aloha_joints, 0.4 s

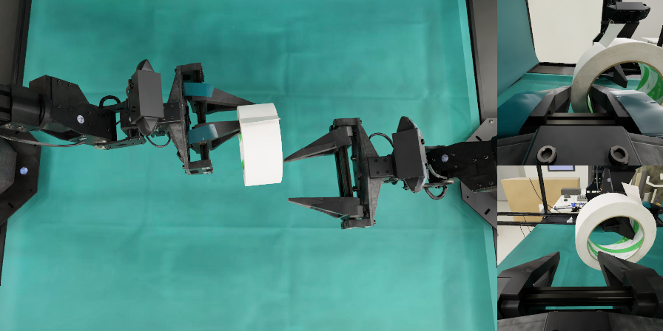R joints 4 3 62 0 -65 0, -37 -59 170, -9 100 -2, 100 9 0, 52. L joints 6 8 51 0 -59 -2, 55 5 177, 12 -99 -1, -99 -12 2, 19. Camera -141 15 773, 20 -1 -98, 1 -100 2
[0.099, 0.145, 0.890, 0.001, -1.021, -0.032, 0.29, 0.070, 0.058, 1.089, 0.001, -1.128, -0.008, 0.79]

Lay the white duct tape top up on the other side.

[0.082, 0.155, 0.888, 0.001, -1.046, -0.022, 0.00, 0.078, 0.067, 1.086, 0.001, -1.151, -0.008, 0.80]
